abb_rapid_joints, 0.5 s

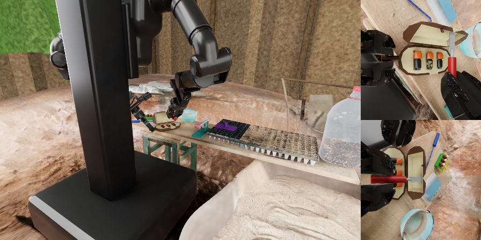R joints 23 -38 34 -126 -3 37 9, 230 -49 94, 41 55 -73, 81 -58 2, 18. L joints 38 20 -29 -115 -6 33 2, 151 56 17, 47 -33 -82, -58 -82 0, 14. Camera -701 -649 447, 82 48 -32, 51 -86 0
T_ROB_R: MoveAbsJ [23.4,-37.7,33.7,-126.1,-3.1,37.2,8.8], vmax, fine, tool0;
T_ROB_R: g_MoveTo 17.9;
T_ROB_L: MoveAbsJ [38.5,20.0,-29.2,-115.0,-5.8,33.2,1.8], vmax, fine, tool0;
T_ROB_L: g_MoveTo 14.0;

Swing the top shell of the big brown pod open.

T_ROB_R: MoveAbsJ [33.7,-45.7,26.4,-132.4,-6.5,32.4,7.3], vmax, fine, tool0;
T_ROB_R: g_MoveTo 0.0;
T_ROB_L: MoveAbsJ [37.7,21.5,-30.4,-115.3,-4.0,33.5,3.2], vmax, fine, tool0;
T_ROB_L: g_MoveTo 31.1;
